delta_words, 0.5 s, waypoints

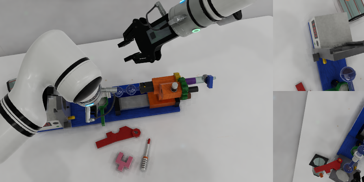R -18 524 363, -67 74 8, 40 45 -80, 25. L -96 639 307, -3 94 34, 3 -34 94, 21. Camera 785, 0 89 46, 100 0 0

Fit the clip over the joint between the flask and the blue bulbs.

R right 0 open 1 L right 2 down 7 near 67 tipaway 14 cw 29 tipleft 6 open 1
